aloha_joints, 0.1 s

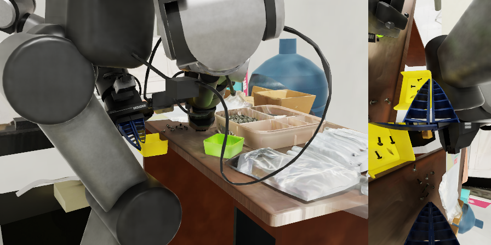R joints 2 -36 52 -117 156 -29 -18, 206 43 21, 31 73 -61, 24 57 79, 0. L joints 28 36 -28 -115 -111 -53 12, 61 49 -17, -2 -77 -64, -99 12 -11, 2. Camera -297 -723 267, 51 82 -26, 85 -53 0
[0.486, 0.635, -0.490, -2.008, -1.940, -0.917, 0.208, 0.02, 0.037, -0.634, 0.913, -2.039, 2.730, -0.506, -0.309, 0.00]

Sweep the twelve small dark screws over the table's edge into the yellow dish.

[0.486, 0.635, -0.490, -2.008, -1.940, -0.917, 0.208, 0.00, 0.046, -0.625, 0.903, -2.025, 2.731, -0.497, -0.304, 0.00]
